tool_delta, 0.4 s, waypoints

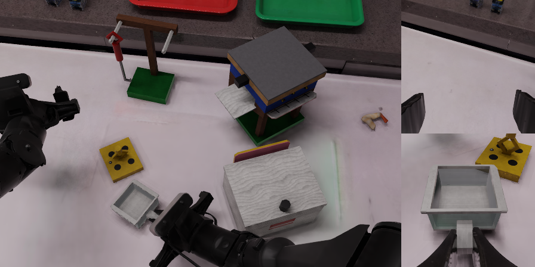R -82 718 244, -71 53 47, 56 3 83, 14. L -297 588 424, -20 48 85, 97 -4 25, 79. Camera 752, 0 86 51, 100 0 0

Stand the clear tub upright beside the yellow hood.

R520492509506516493486 L493504503498497506501
